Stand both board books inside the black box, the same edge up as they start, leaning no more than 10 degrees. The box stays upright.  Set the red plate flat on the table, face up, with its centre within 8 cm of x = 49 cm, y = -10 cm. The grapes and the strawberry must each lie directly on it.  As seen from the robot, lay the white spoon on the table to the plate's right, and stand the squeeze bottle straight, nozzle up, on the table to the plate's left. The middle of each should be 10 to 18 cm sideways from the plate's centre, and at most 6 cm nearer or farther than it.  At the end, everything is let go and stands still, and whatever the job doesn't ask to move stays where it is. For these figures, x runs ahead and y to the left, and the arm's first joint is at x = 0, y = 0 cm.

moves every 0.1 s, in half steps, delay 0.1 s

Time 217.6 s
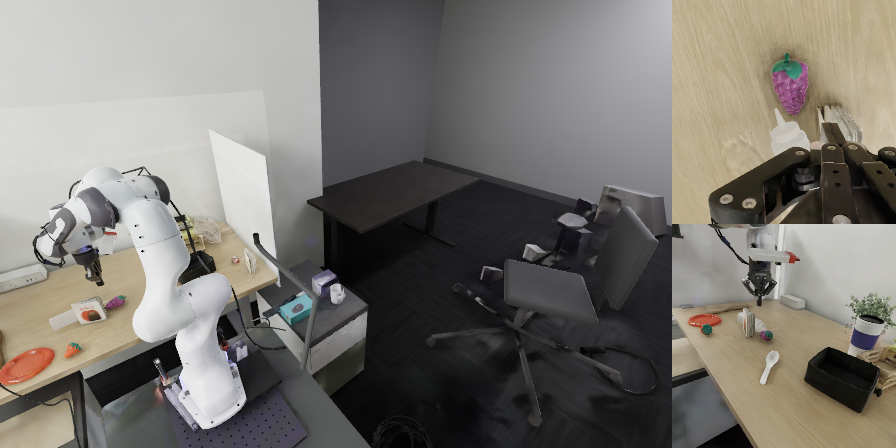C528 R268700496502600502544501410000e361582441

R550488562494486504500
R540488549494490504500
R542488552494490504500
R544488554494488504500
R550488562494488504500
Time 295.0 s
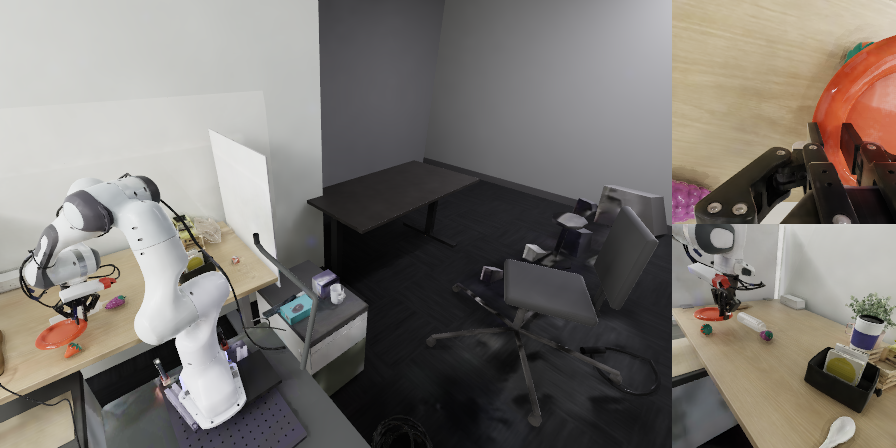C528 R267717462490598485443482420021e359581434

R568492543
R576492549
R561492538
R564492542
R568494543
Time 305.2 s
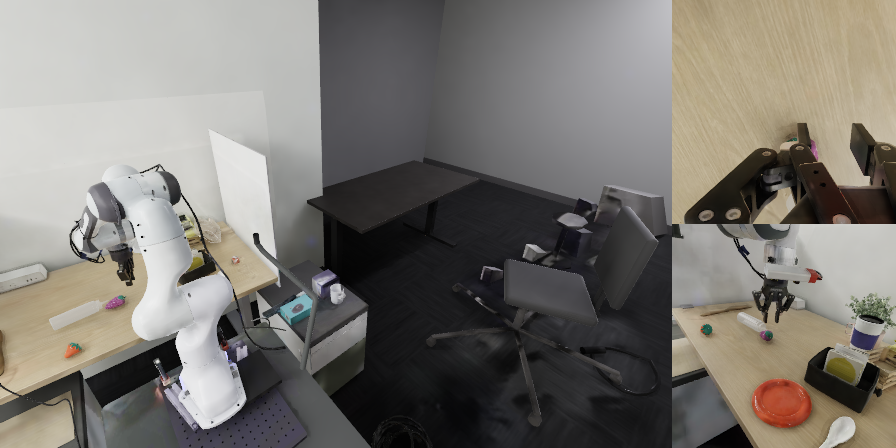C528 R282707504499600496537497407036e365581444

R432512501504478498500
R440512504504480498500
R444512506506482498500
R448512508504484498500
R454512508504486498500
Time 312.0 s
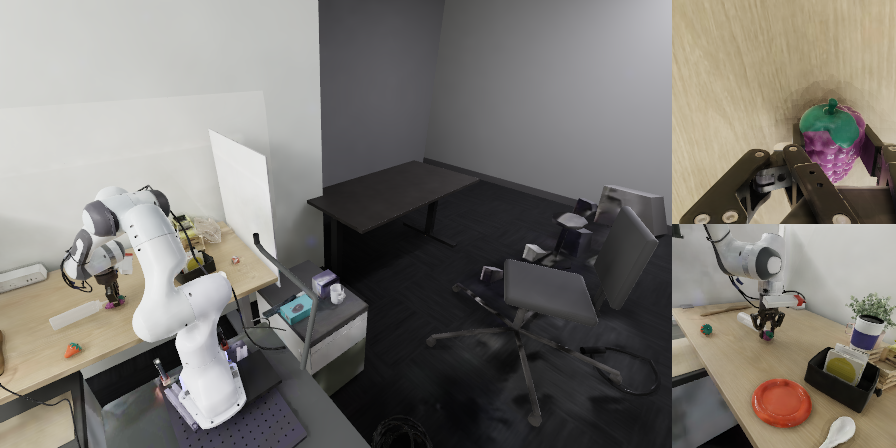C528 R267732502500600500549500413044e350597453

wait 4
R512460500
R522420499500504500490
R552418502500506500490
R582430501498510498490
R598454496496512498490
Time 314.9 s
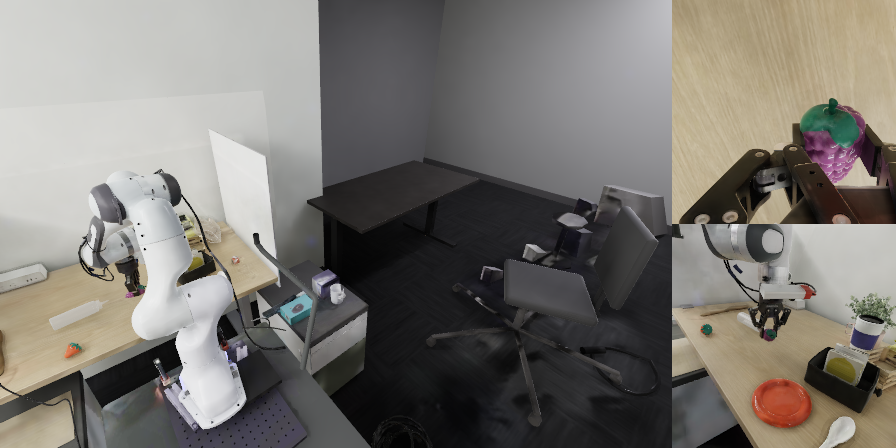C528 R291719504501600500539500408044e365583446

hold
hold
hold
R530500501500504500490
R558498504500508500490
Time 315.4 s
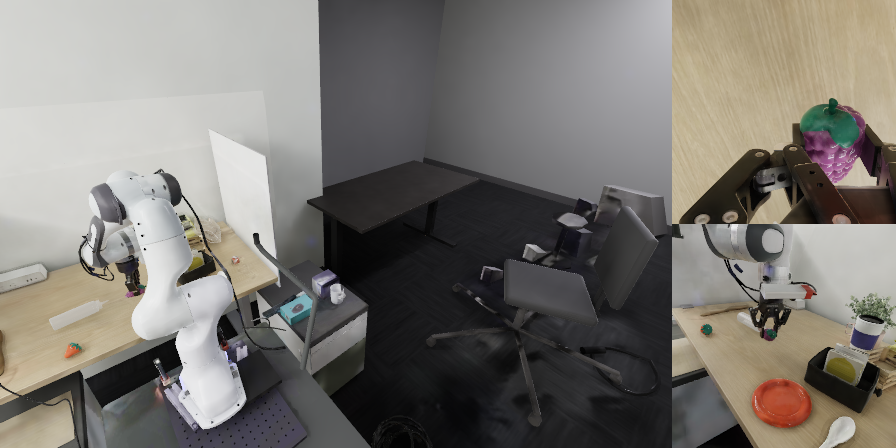C528 R291719504500600500539500408044e366582446

R584498507500510500490
R598494510500512500490
R602492508500512500490
R600492506502512500490
R598492502502510500490
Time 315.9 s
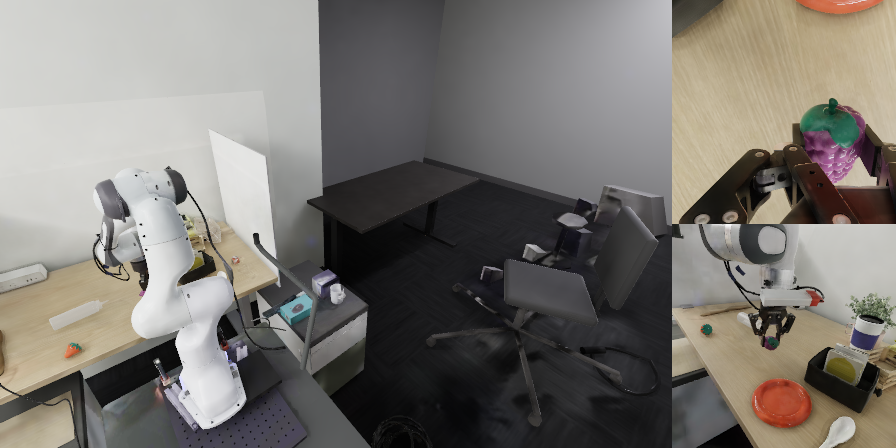C528 R310719507500600499531499405044e373578443

R596492502502510500490
R594492502500510500490
R594494504500512500490
R596496504500512500490
R594498504502512500490
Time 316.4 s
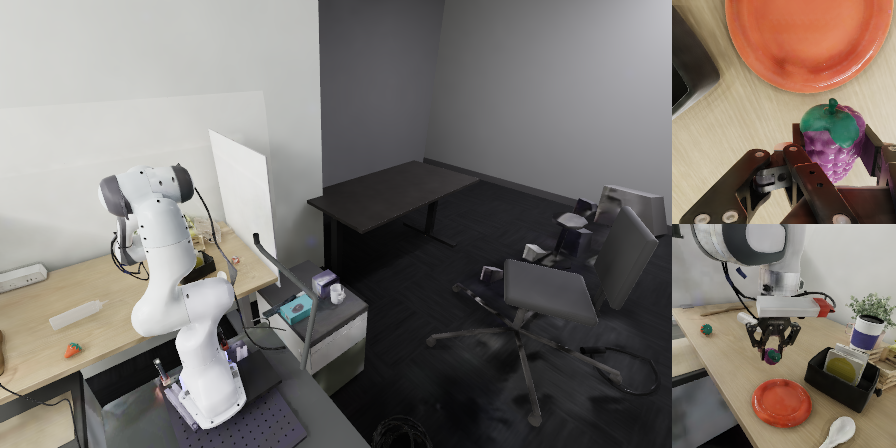C528 R327719508501600499525499403044e379575440

R594502504502510500490
R590504505502510500490
R582506505500510500490
R560504506500508500490
R536516505
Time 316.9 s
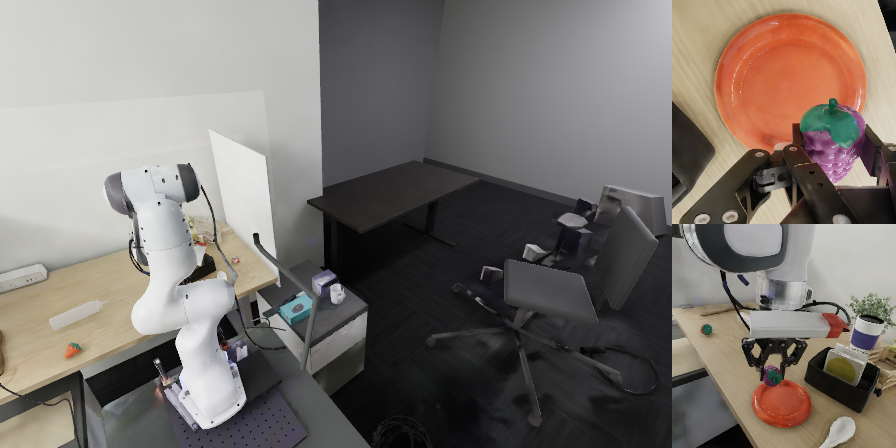C528 R344721509501600499518499402044e383573439

R518524503
R508532502
R504536504500502500490
R504536508
R502534510
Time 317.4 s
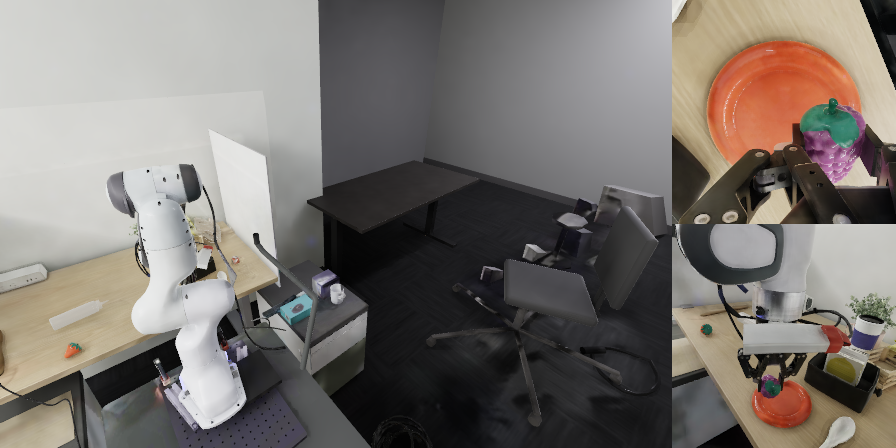C528 R347725508500600500517500401044e384574440

R502532512
R502530512
R502528512
R500524512
R498520512
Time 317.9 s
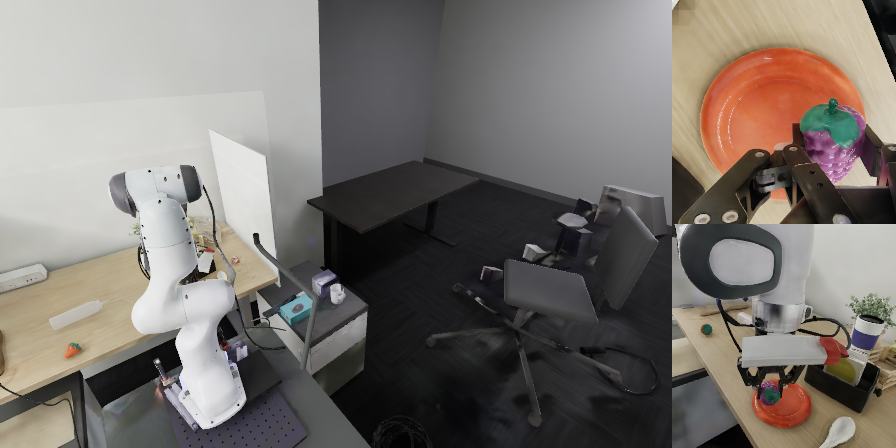C528 R348729508500600500516499401044e383575443

R498514512
R498512512
R496510512
R496508512
R496508512
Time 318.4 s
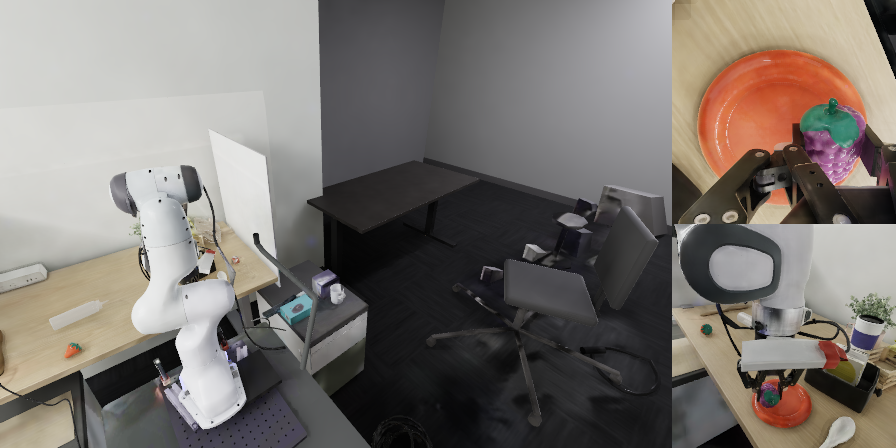C528 R348730508500600499516499401044e382576444

R496506510
R498504508
R500502506
hold
hold
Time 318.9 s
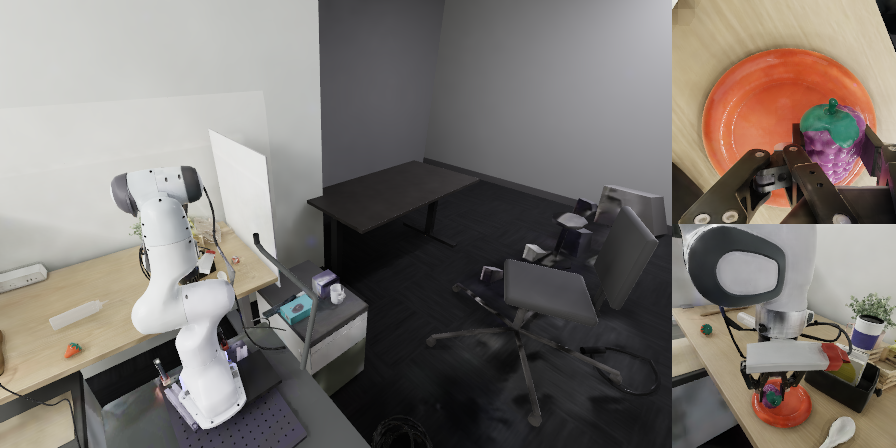C528 R348731510500600499516499401044e382576445

hold
hold
hold
hold
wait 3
R500498496500502500514
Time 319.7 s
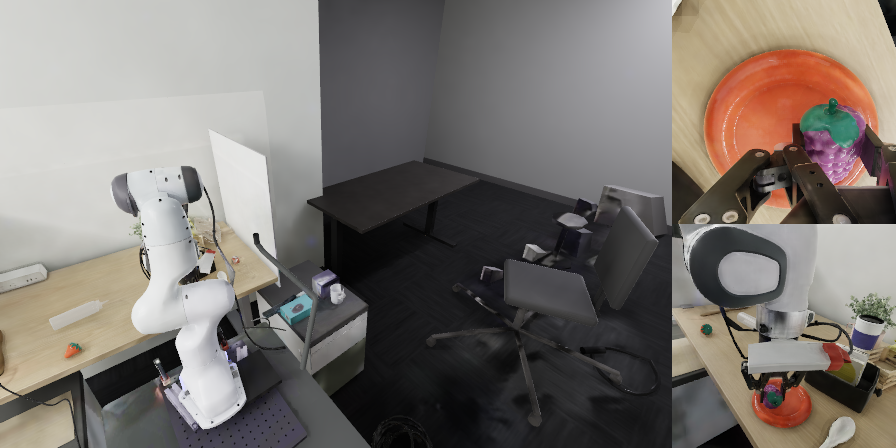C528 R348731510501600500517499401044e382577446

R500498496500502500514
R500498496500502500514
R500498496500502500509
hold
hold
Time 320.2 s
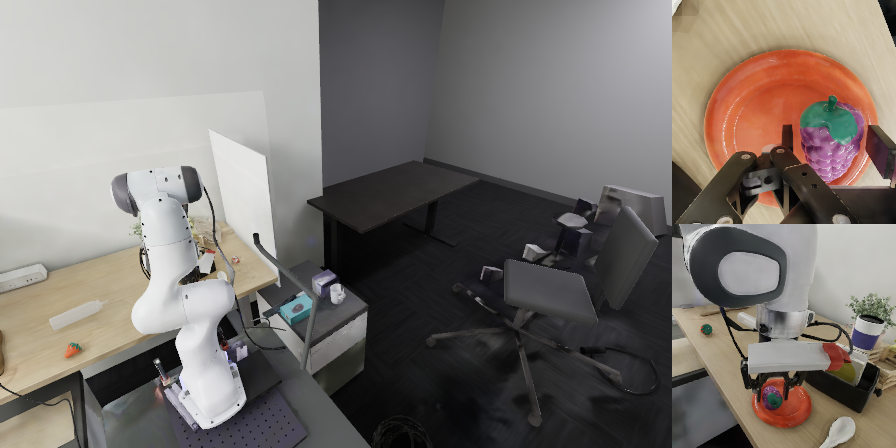C528 R348731510501600500516499401058e382576446

hold
hold
hold
hold
hold
R494454494500496500500
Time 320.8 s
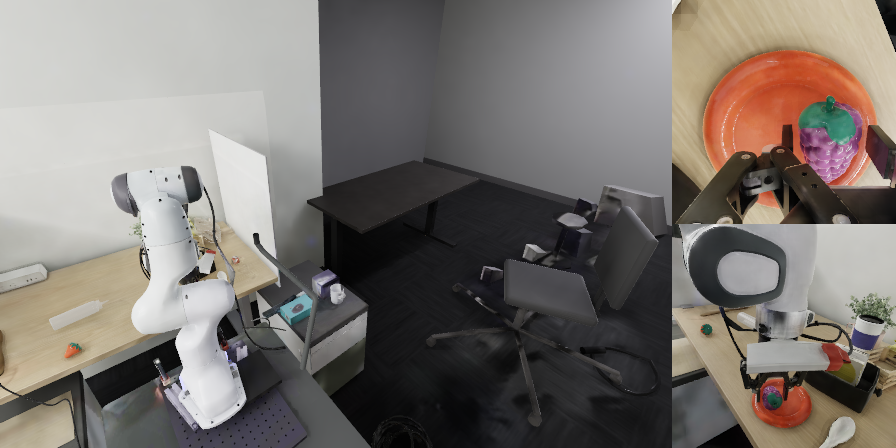C528 R348730510501600500516499401058e382575443

R488412490500494500500
R465408471500488500500
R446420454500482502500
R434444436500478502500
R448472444498482500500
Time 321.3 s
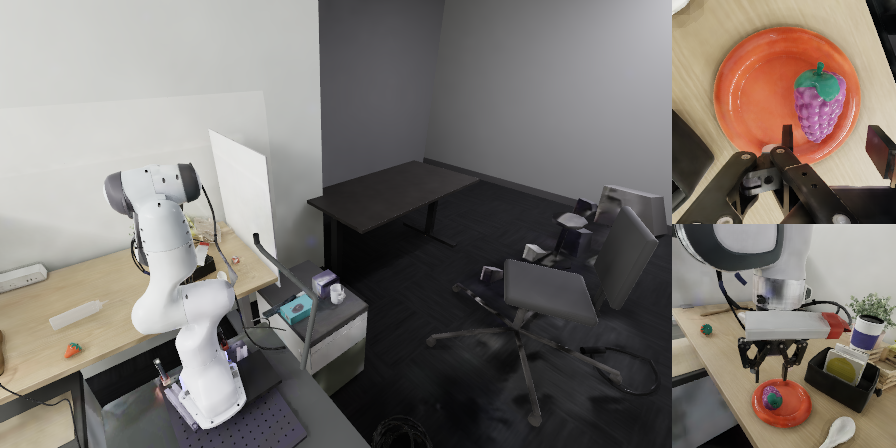C528 R342718506500600501523501403058e385572435

R446486444498484500500
R440490444496484500500
R430490441496482500500
R442490452496486500500
R440490450498486500500
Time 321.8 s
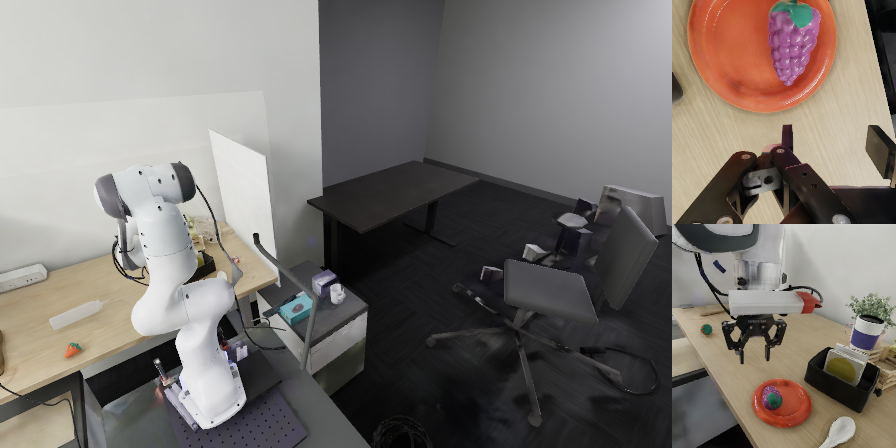C528 R330715495501600501535501406058e384570429

R438490448498484500500
R428490441498482500500
R442492450496486500500
R440492450496486500500
R436490450496484500500
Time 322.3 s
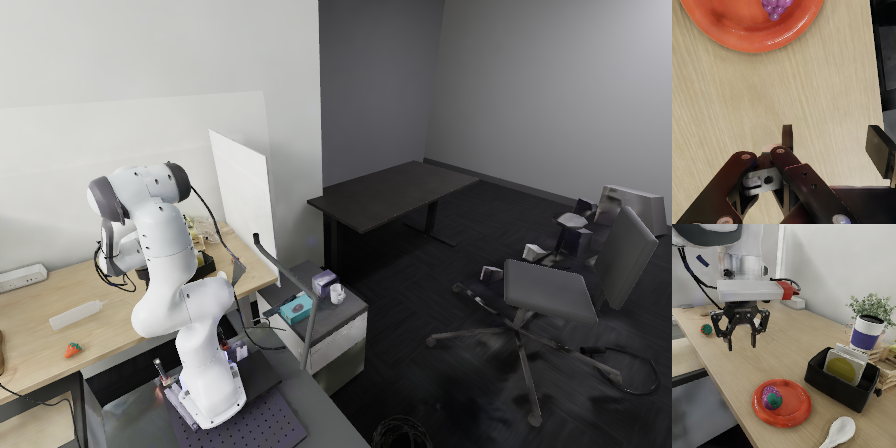C528 R319714486501600501544501410058e382570426

R424490445496482500500
R434490456496486500500
R430490455496486500500
R426492453496484500500
R418492447496482500500
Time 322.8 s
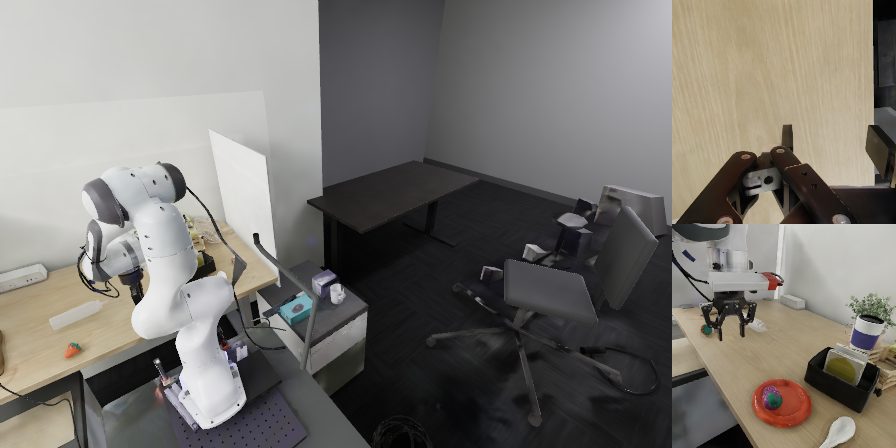C528 R310712477500600501553501415058e381570424

R430496457496484500500
R428498455496484500500
R424500453496484500500
R414502447496482498500
R428504459496484498500
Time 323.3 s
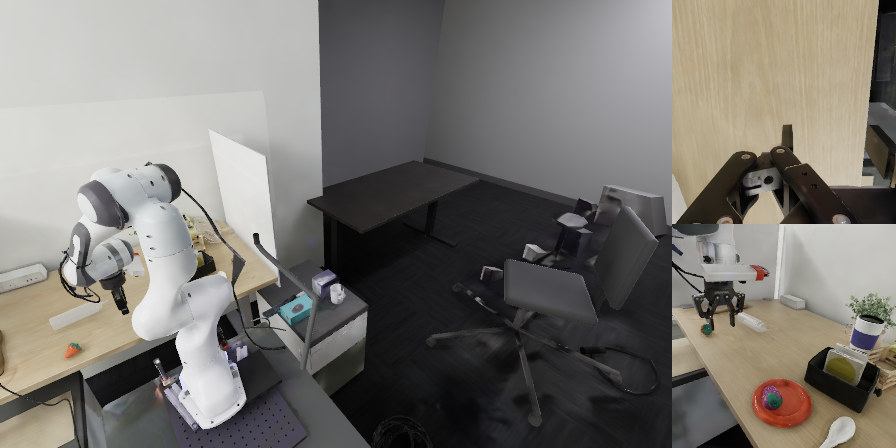C528 R299710467499600502562502421058e379570423

R424504457496484498500
R422504455496482498500
R414502447496480498500
R426504457496484498500
R422504453496484498500
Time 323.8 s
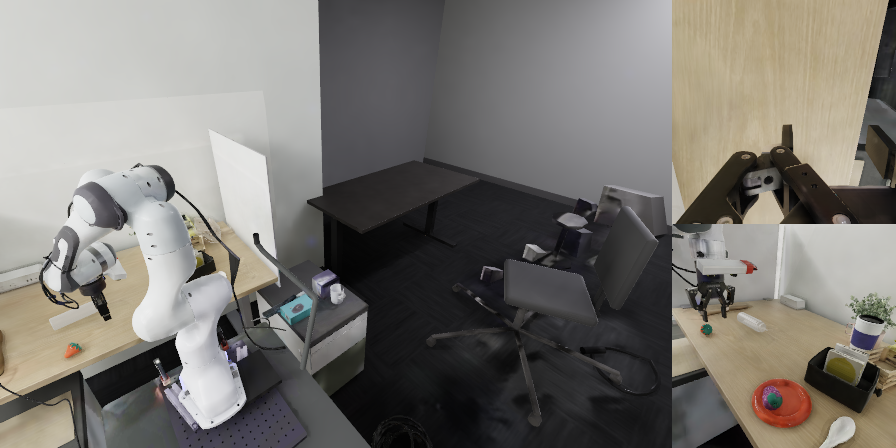C528 R286708457499600502571502429058e374571423

R420504451496484496500
R414504447494482496500
R424506455494484498500
R430508461494486498500
R439508466496488498500
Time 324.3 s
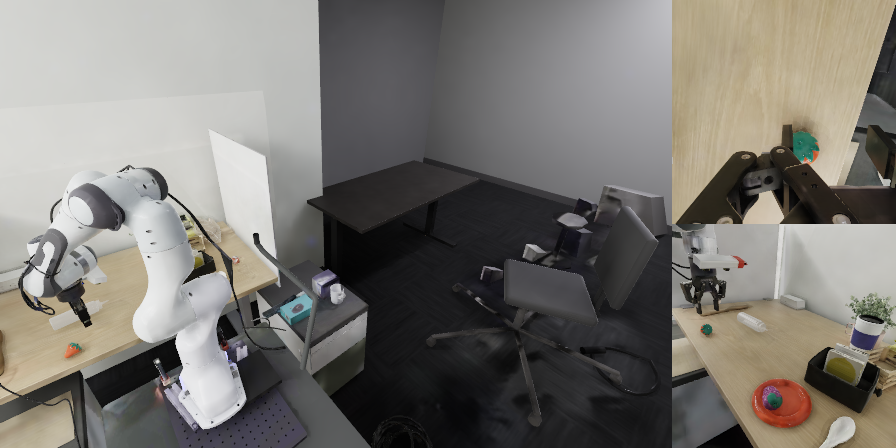C528 R276707450499600502577502436058e370573425

R443508470496490498500
R447508470496490498500
R453508474496492496500
R459508478496494496500
R463508481496494498500
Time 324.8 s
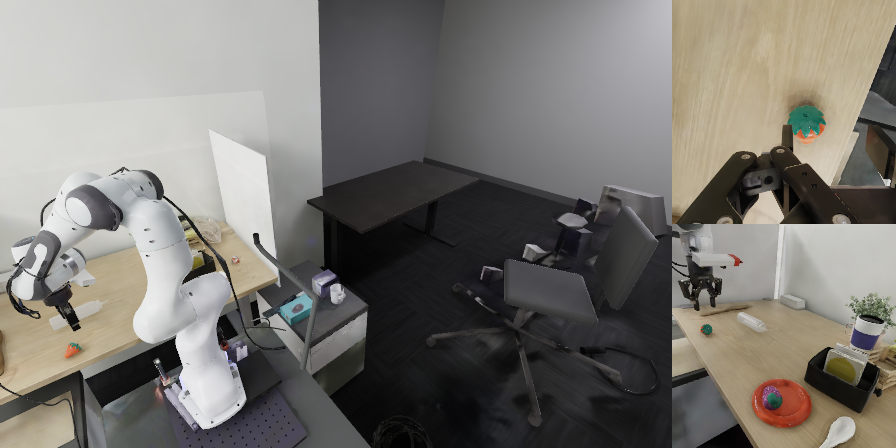C528 R270707445499600502581501441058e367574426

R465510483496494498500
R465510483496494498500
R465510481496494498500
R469510485496496498500
R474510489
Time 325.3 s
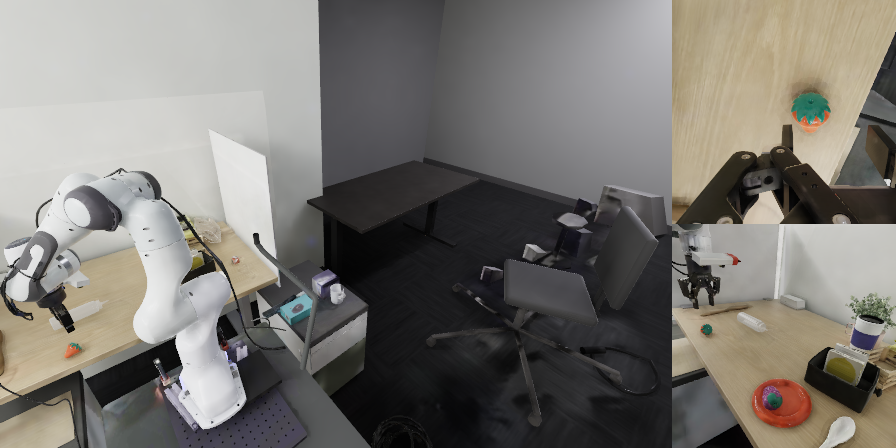C528 R267707443499600502582502443058e365575426

R480510491
R482510493
R482510493
R482510493
R484508495
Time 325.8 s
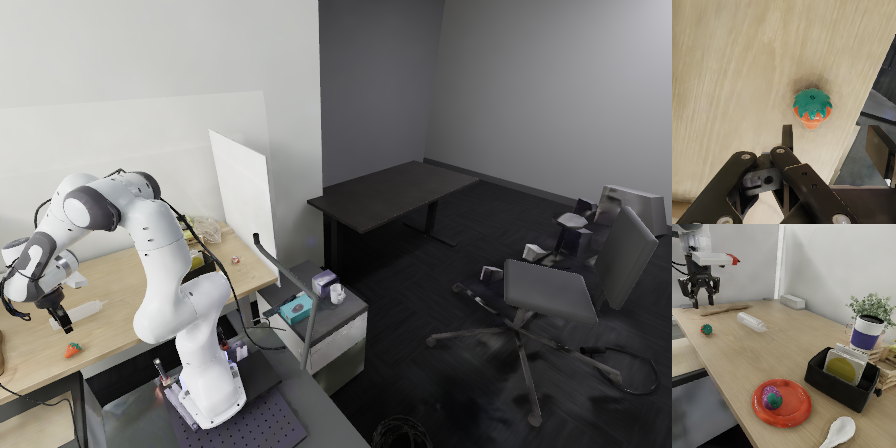C528 R266707443499600501582501443058e364576427

R488508496
R492504498
hold
hold
R504496500
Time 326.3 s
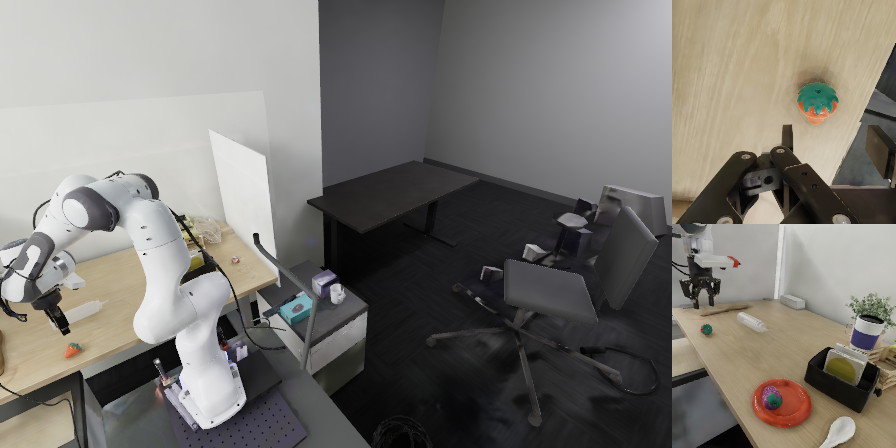C528 R264708442500600499583500444058e362577428

R504496500
R504496500
R504496500
R504498500
R504498500
R504498502
R504498502
R506528502500498500510
R506558502500498500510
R504582502500498500507
R498584500
R492584500
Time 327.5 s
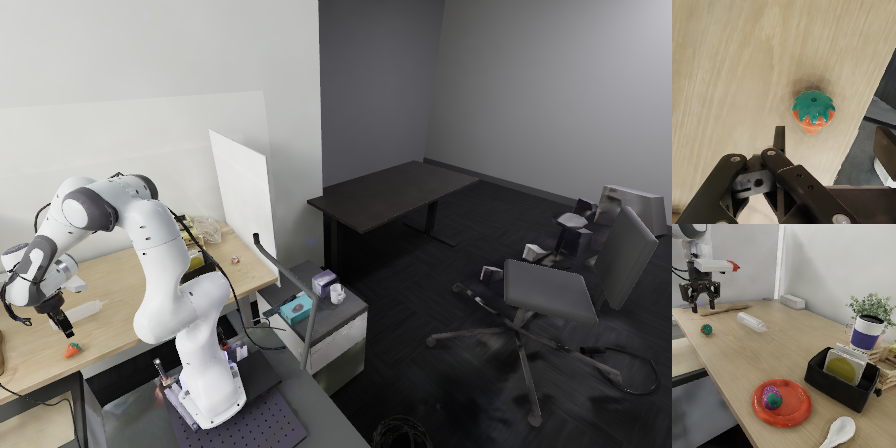C528 R266716442502600501583498445067e359579430

R488576500
R486566501
R486556501
R486548501
R484542501
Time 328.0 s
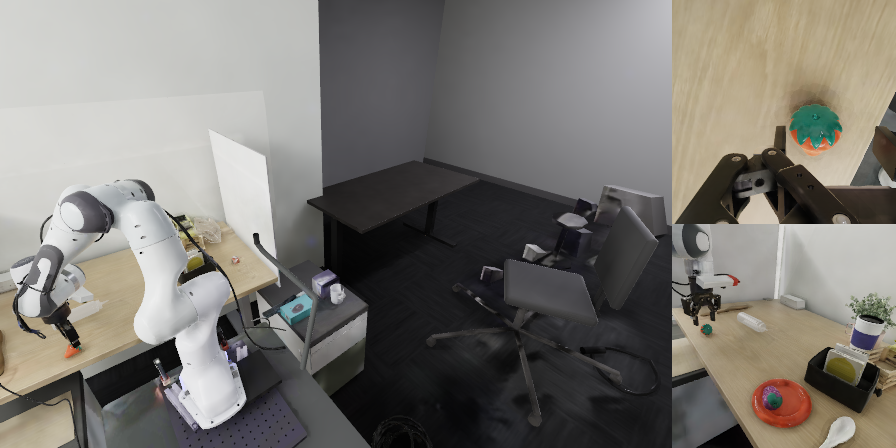C528 R267725442503600500583498445067e354583433

R484536501
R484534501
R484534503
R482534503
R482530503
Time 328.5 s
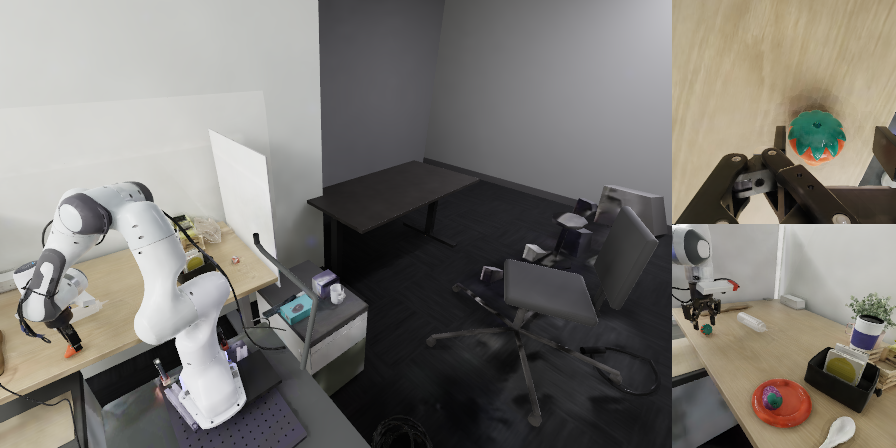C528 R267729442502600500583498445067e353585434

R482526503
R482520503
R482516503
R482514503
R482514503
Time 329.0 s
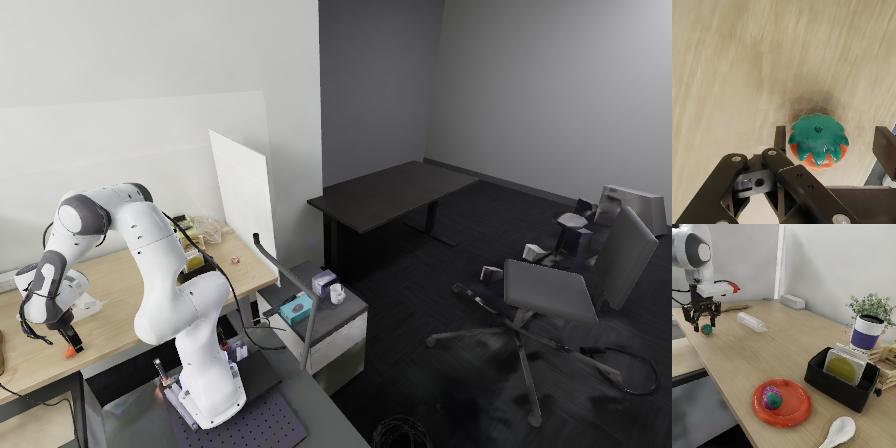C528 R266730442502600500583499445067e351586435

R486514503
R492512500
R496506500
hold
hold
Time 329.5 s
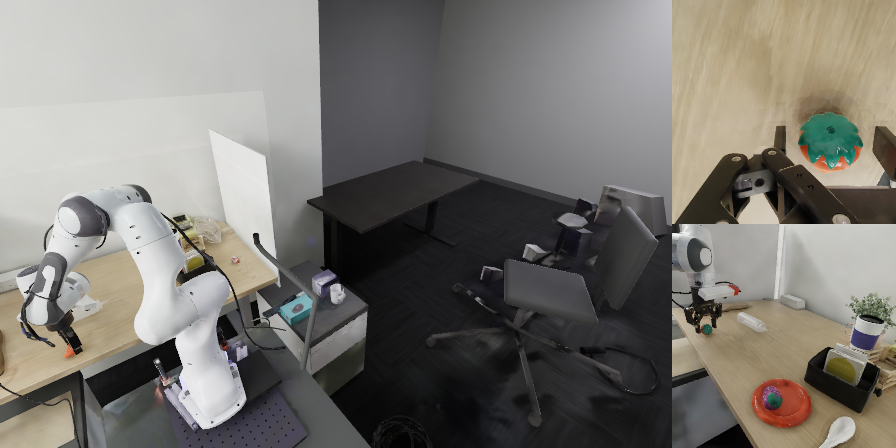C528 R265732442500600500583500444067e350587436

hold
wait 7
R502498500500500500460
R502498500500500500460
R502498500500500500460
R502498500500500500460
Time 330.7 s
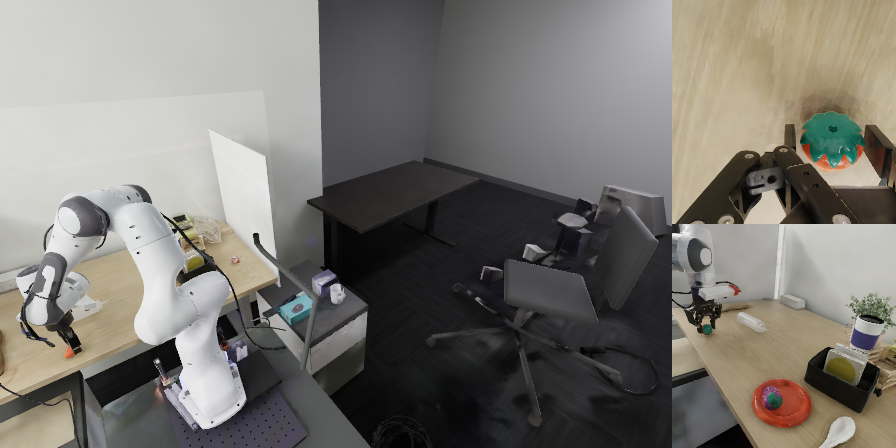C528 R265732442500600500583500444043e350587436

R502498500500500500460
R504500500500500498460
R504500500500500498460
R504500500500500498460
hold
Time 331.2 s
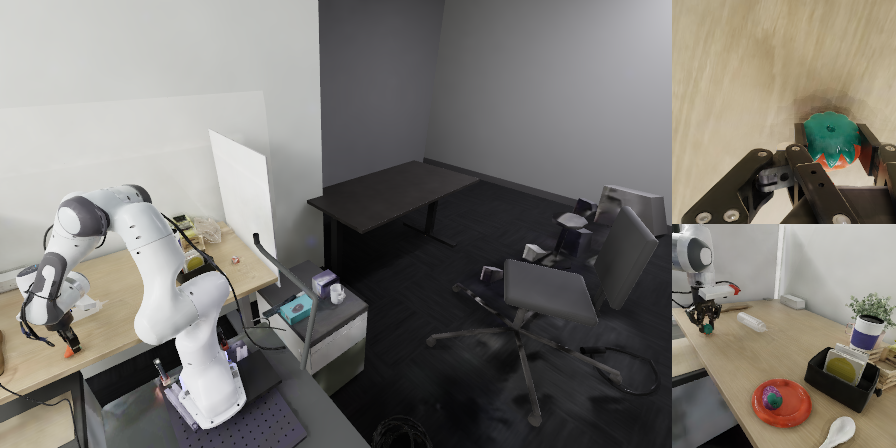C528 R265732442500600500583500444041e351586435

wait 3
R512460510
R519418519
R537416539
R556430554
R572456563
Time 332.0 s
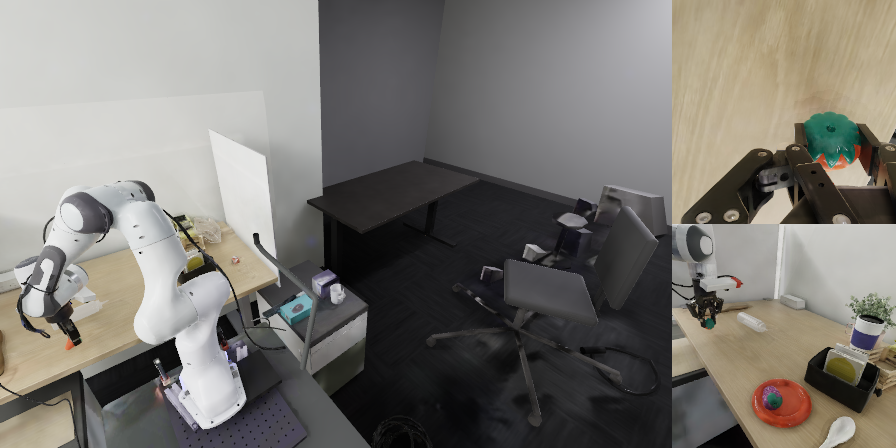C528 R268722447501600501582500443041e356583434

R562480546
R560490544496496502490
R556494544494496502490
R556492550494496504490
R544492544496496506490
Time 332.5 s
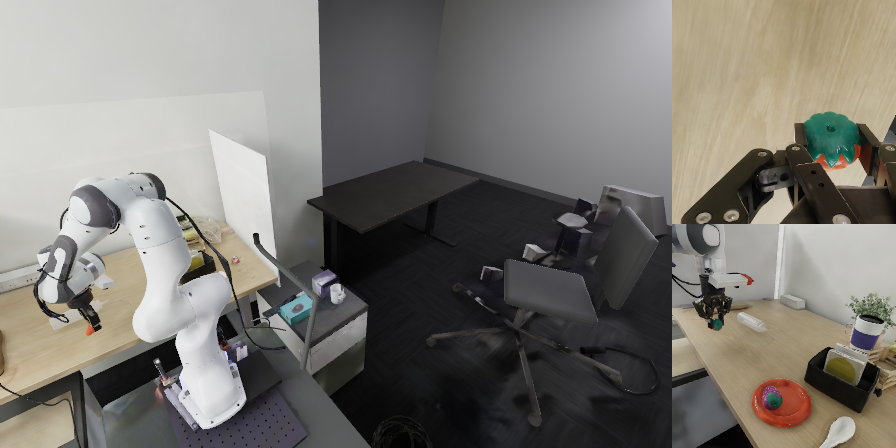C528 R280720459503600501582498443041e364578434

R538492541496496506490
R531494533496496506490
R525496529496496508490
R519496527498496508490
R515498523498496508490
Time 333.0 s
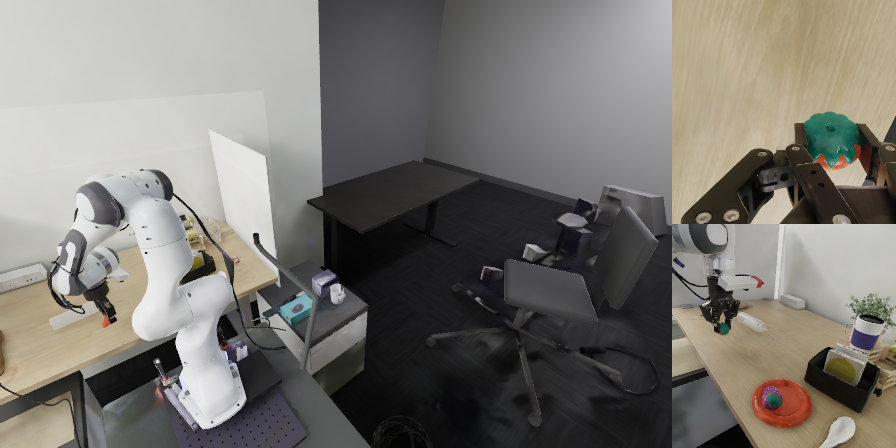C528 R288719466504600500582497443041e368576434

R511498520498496508490
R507498516498496508490
R505498516498496508490
R505498516498496508490
R505498518498496508490
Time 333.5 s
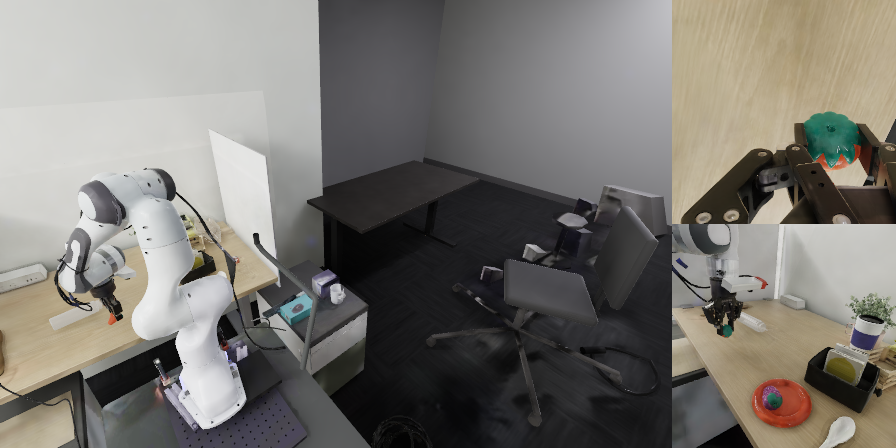C528 R292719469503600501583497444041e370575434

R503498514498498508490
R498498510498498508490
R494498506498496508490
R490498504498496508490
R490498504498496508490
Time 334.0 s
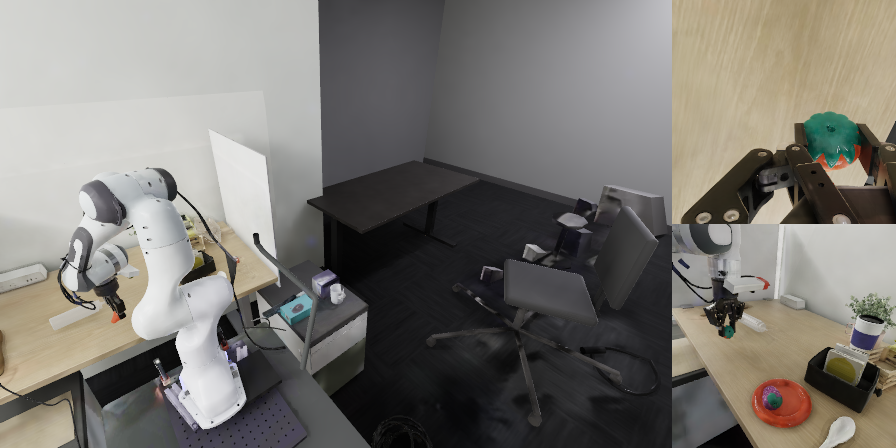C528 R293719470503600501583498444041e370575434

R490498504498498506490
R494498504498498506490
R496500502
hold
hold
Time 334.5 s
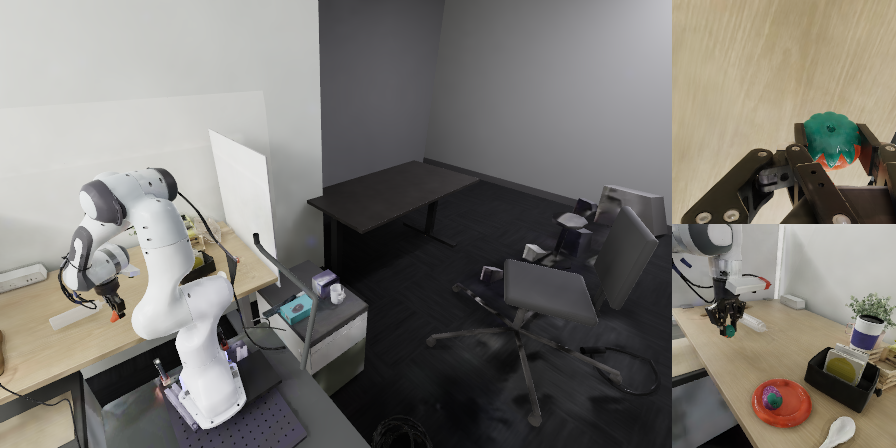C528 R292719471500600500583500445041e370575434

hold
hold
hold
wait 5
R519490521
R540480541
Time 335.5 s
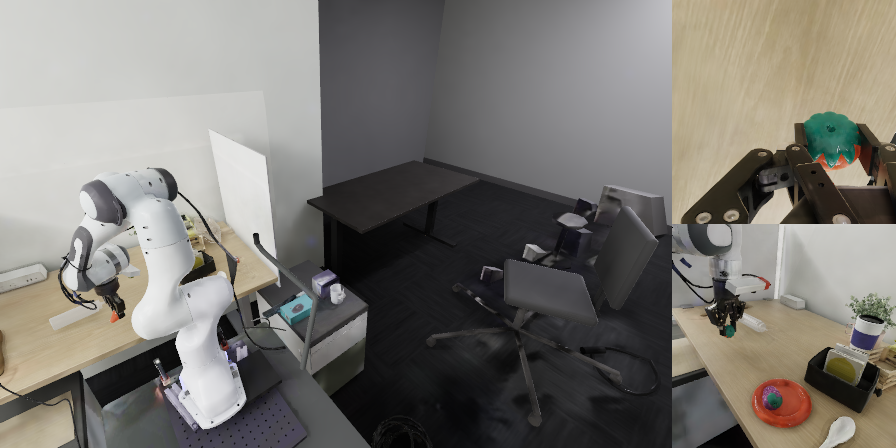C528 R292719471500600500583500445041e371575434

R552474554
R564478564
R570484563
R570490561
R572496561
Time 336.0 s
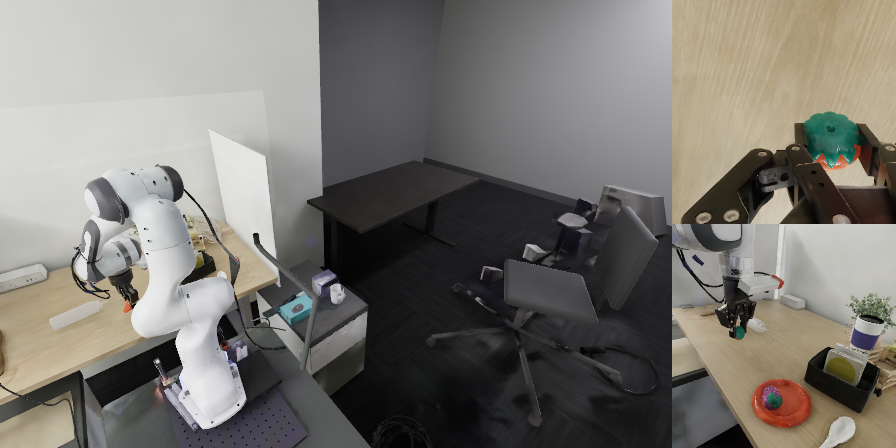C528 R302715483498600500583502444041e376573434

R570500563
R568500561
R568502563
R568504563
R566504564
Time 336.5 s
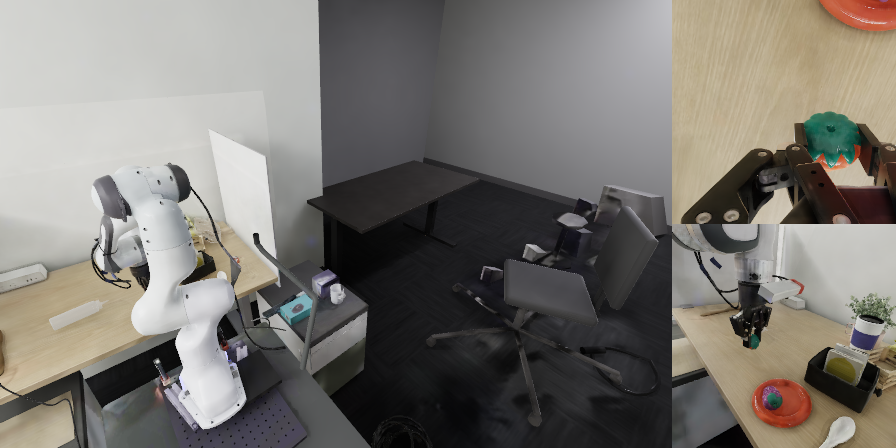C528 R315716496499600501583501444041e379573435

R566506564
R565506566
R561508566
R559510570
R557514574
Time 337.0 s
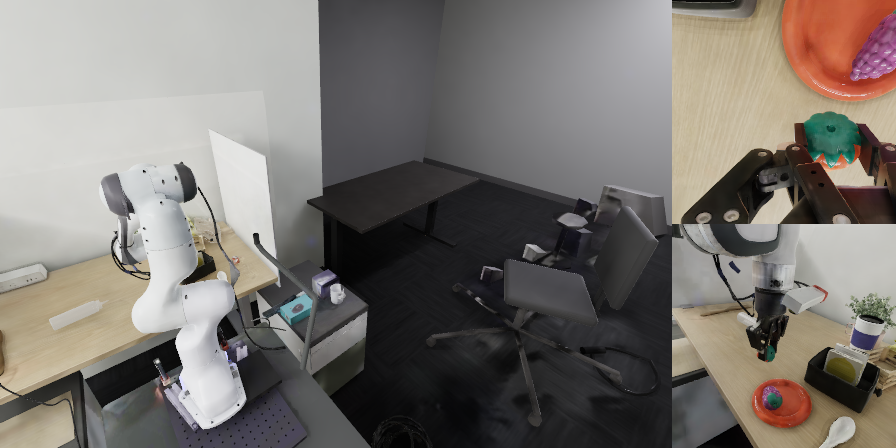C528 R328716508499600501583501444041e382573438

R555518574
R555526576
R553532574
R547534570
R532530557
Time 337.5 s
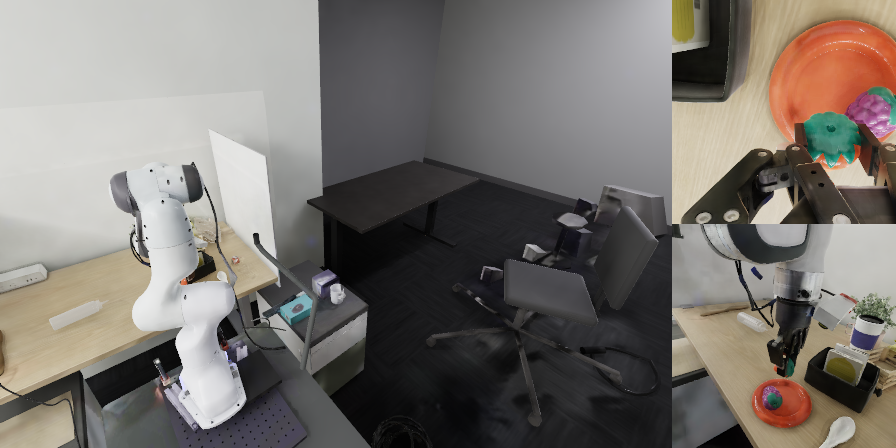C528 R340717520499600501583501444041e384575443

R518540543
R505548530
R501552524
R499550522
R501546522
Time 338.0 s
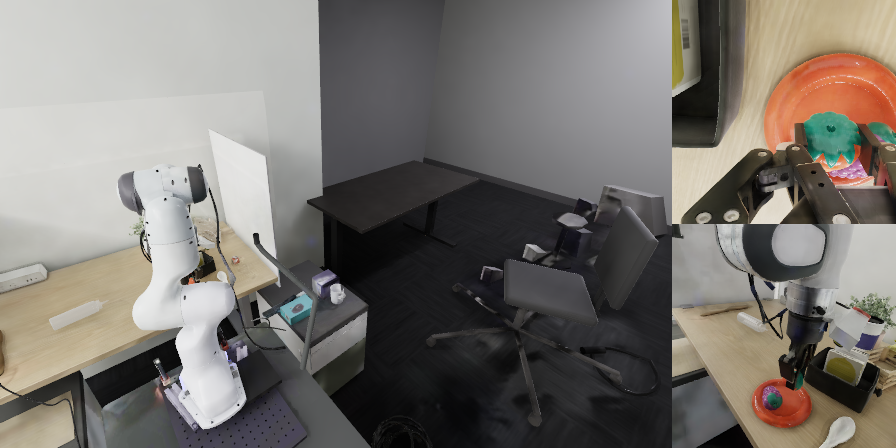C528 R343723523499600500582501443041e384577448

R503540522
R503536522
R503534522
R503534522500496496490
R503532520500496496490
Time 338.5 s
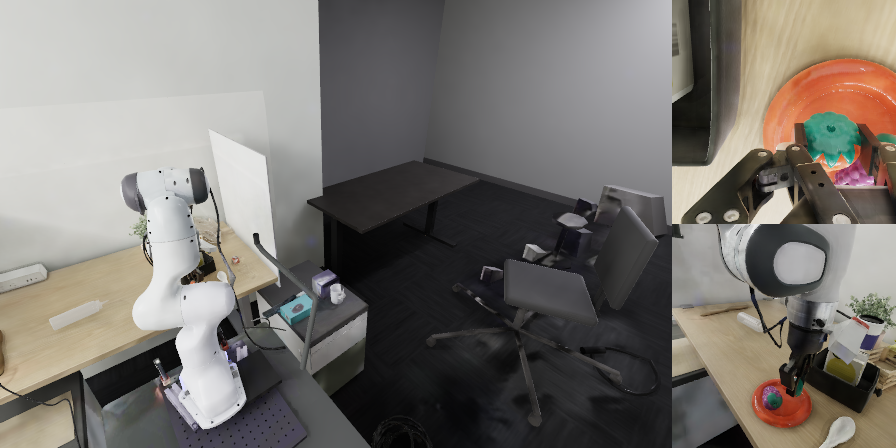C528 R343727524498600499582501443041e383579452

R503528520500496496490
R503522518502496496490
R503518518502496496490
R503516518502496496490
R503516516502496496490
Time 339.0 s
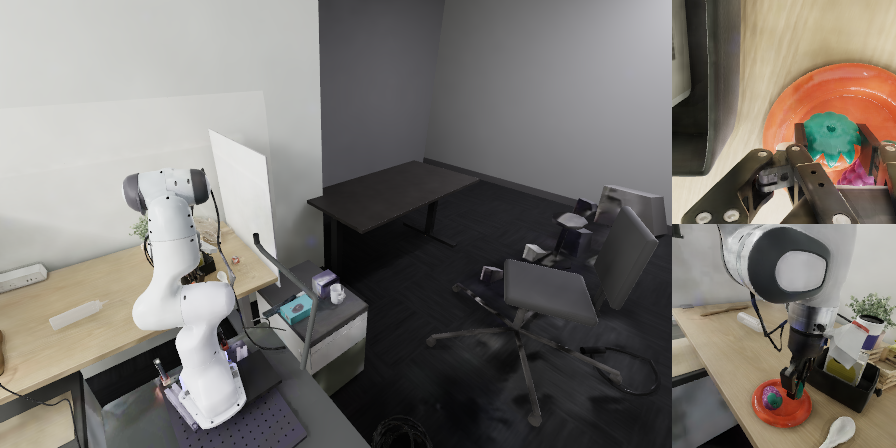C528 R344729525499600500583501444041e383581454

R501514514
R498512508
R496506504
R496502502
hold
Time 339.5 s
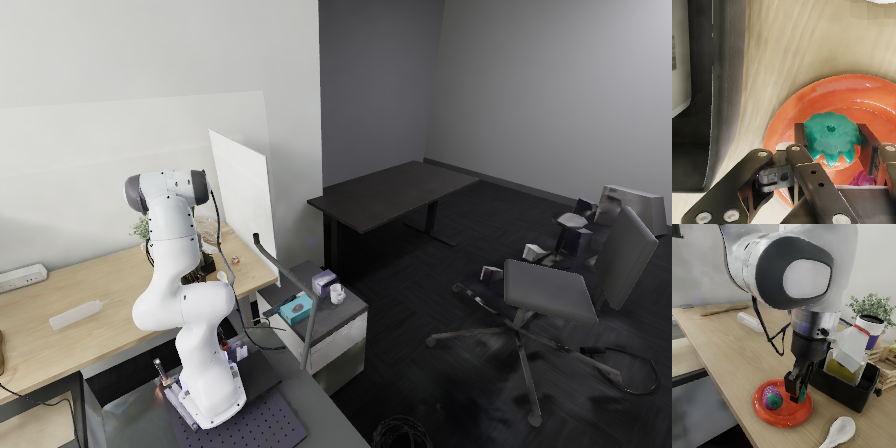C528 R344731527500600500584500445041e382582455

hold
R502496498
R502498498
R502498498
R502498498
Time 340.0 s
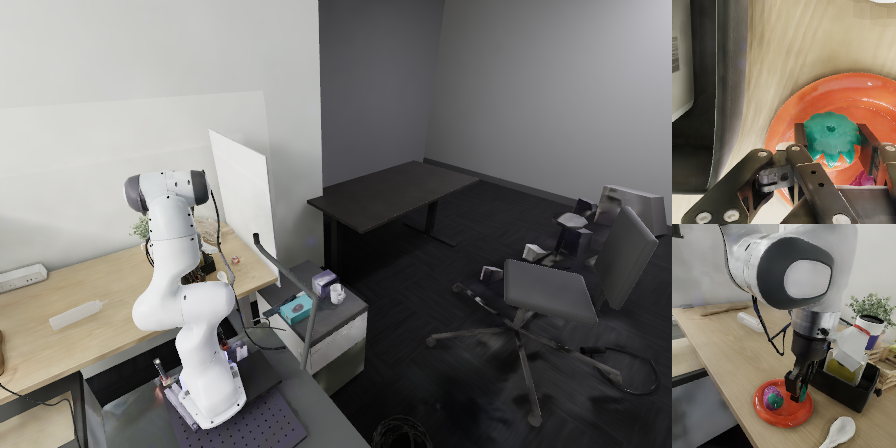C528 R343731527500600500583500445041e382582455

R502498498
R502498498
R502498498
R502498498500500500514
R502498498500500500514
R502498498500500500514
R502498498500500500509
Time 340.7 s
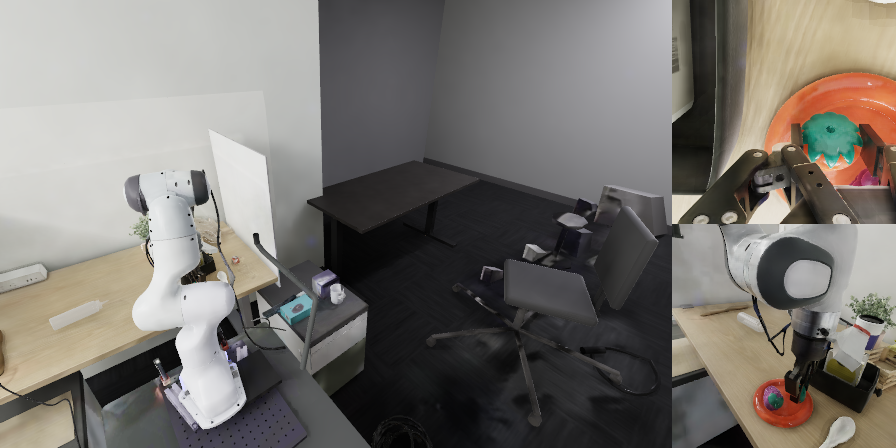C528 R343731527500600500583500445055e382582455

R502498496
R502498496
R502498496
R502498496
R502498496
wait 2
R496452498498500500500
